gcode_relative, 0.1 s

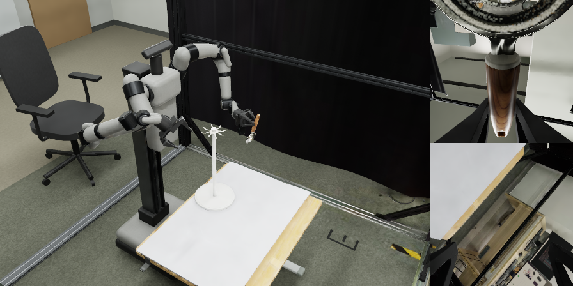R 312 -230 487, 58 42 -69, 35 64 68, 89. L 402 241 352, 97 -26 0, 26 97 0, 24. Camera 1169 -1289 1393, -45 69 -56, 83 55 0

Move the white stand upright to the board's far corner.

T1 G91 G1 X3.8 Y8.3 Z-11.1 A5.6 B2.4 C1.0 S89.4
T2 G91 G1 X0.0 Y0.0 Z0.0 A0.0 B0.0 C0.0 S0.0
